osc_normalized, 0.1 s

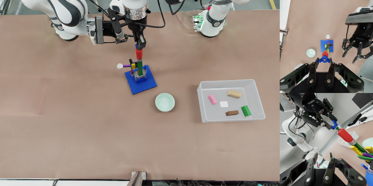R 286 -7 349, 9 100 -3, 67 -9 -74, 46. L 406 20 407, 0 0 -100, -94 -34 -1, 41. Camera 871 50 1022, -35 -4 -94, 0 100 -4

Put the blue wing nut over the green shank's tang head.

[0.000, 0.000, 0.000, 0.000, 0.000, 0.000, -0.06, 0.000, -0.001, -0.003, 0.000, 0.000, 0.000, 0.97]
